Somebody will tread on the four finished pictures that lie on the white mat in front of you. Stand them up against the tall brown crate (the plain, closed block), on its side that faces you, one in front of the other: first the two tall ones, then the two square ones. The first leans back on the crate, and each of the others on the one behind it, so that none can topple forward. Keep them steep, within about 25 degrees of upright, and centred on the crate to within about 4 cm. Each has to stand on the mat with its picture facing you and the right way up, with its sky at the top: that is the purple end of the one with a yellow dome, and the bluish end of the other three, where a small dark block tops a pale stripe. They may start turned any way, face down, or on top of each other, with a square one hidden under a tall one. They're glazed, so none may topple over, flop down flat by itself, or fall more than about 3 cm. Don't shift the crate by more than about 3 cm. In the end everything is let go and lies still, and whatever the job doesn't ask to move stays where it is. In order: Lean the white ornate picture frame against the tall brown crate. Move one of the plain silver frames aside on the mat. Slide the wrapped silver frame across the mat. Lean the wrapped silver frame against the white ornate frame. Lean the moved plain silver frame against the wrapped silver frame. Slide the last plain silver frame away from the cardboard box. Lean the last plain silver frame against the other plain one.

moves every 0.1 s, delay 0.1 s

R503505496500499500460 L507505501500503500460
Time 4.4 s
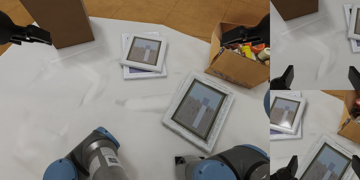C565 R572585327499588547600501501087 L419583330501587550600500498088

R505509493499498499460 L513510503499506500460
R512522483498494499460 L532523506499515500460
R517530477496492498460 L545531509498521501460
R522541470496490498460 L560542510498528501460
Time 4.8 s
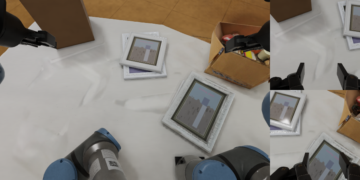C565 R575590323498589546600499506048 L426588331506587548599500486050

R523543469495489497460 L564545510497530501460
R523546469495488497473 L568548509497532500470
R523545470495488498488 L569548508497531501485
R522545472495489498500 L569547507497531501495
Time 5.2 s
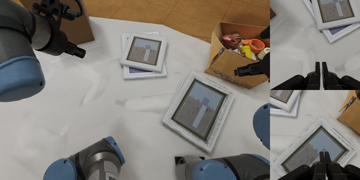C565 R584608311494592539597497522000 L453607335524589538584500446000

R522544473495489498500 L569547505497530501500
R521544475495489498500 L569547504497531501500
R521544477495489499500 L569547503498530501500
R520545478495489499500 L570546502498530501500
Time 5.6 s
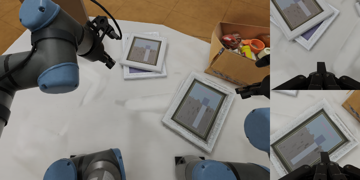C565 R592624301491594532593496536000 L478624337535591524557499418000

R520544480495489499500 L569546500498530501500
R520544481495489499500 L570546498497530502500
R520544482494489499500 L569545498498530502500
R520544483494489499500 L570545497498530502500
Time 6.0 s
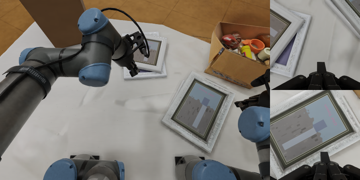C565 R598639295489596525588498547000 L501638337539592509528497404000

R520544484494489499500 L569545496498530501500
R520544486495489499500 L570545494497529501500
R520544487495489500500 L569545493498529502500
R519541489495490500500 L564541492498527502500
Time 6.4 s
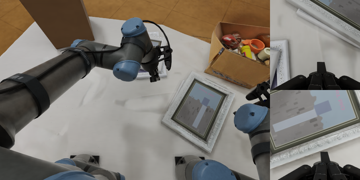C565 R606655290488598516580500560000 L526655336538592491490494401000

R518537491495491500500 L558538491499525502500
R512526494497493500500 L541527493498518501500
R509518496498496500500 L528519495499512501500
R504508498 L512508498499505500500
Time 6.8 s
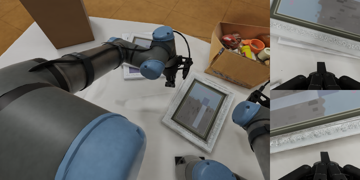C565 R612667286486599510573504568000 L546668333531593479462492408000

R502504499 L506504499
hold
hold
hold
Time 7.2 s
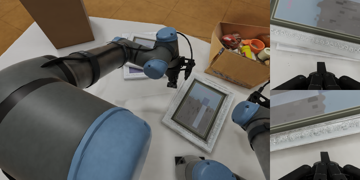C565 R612668286486599509573504568000 L548669332531593478460492409000

hold
R500503500 L500504500
R500507500 L500507499
R500510499 L500510499
R500511499 L500511498
R500508499 L500509498
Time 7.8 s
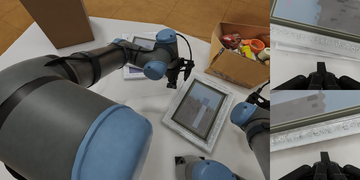C565 R612671286486599509573504568000 L548672332531593478460492409000

R500508499 L500509498
R500509499 L500509498
R500508499 L500508499
R500506500 L500507499
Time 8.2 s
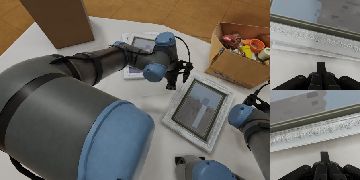C565 R612674286486599509573504568000 L548675332531593478460492409000

R500506500 L500507499
R500507500 L501508499
R499507500 L501507499
R498506502 L503507497
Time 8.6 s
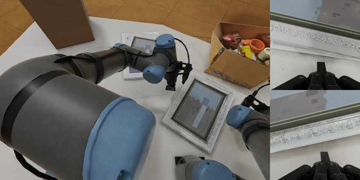C565 R612676286486599509573504568000 L548677332531593478460492409000

R496506503 L504506496
R494505504 L506506495
R493504504 L506504495
R494503504 L506503495
